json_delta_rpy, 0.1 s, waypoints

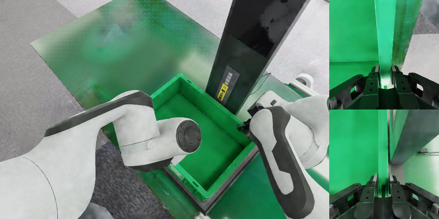R 710 -28 148, -1 42 -91, 100 0 -2, 17. L 432 187 155, -1 50 -86, -100 -1 1, 17. Camera 276 -66 871, 33 35 -88, 72 -70 0

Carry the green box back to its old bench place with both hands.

{"right": {"position": {"x": -13.2, "y": -0.9, "z": 49.7}, "rotation": {"roll": 0.1, "pitch": -1.1, "yaw": 0.6}, "grip": 0.00}, "left": {"position": {"x": -7.2, "y": 19.5, "z": 47.3}, "rotation": {"roll": -0.3, "pitch": -1.3, "yaw": 0.2}, "grip": 0.00}}
